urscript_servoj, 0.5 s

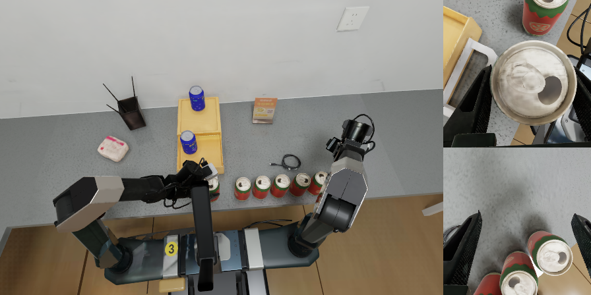R joints -33 80 -51 16 -4 10, 265 -510 203, 47 -44 -77, -68 -74 1, 81. L joints -66 98 -55 2 5 2, 181 -22 167, 30 -60 -74, -89 -45 0, 65. Camera -142 -49 978, 51 -2 -86, -8 -100 -2
servoj([-0.5813, 1.4031, -0.8917, 0.2761, -0.0651, 0.1661]) # right
rq_move(23) # right
servoj([-1.1455, 1.7146, -0.9652, 0.0409, 0.0926, 0.0419]) # left
rq_move(71) # left

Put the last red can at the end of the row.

rq_move(22) # right
servoj([-1.0875, 1.9951, -0.9251, -0.2958, -0.0314, 0.1718]) # left
rq_move(188) # left
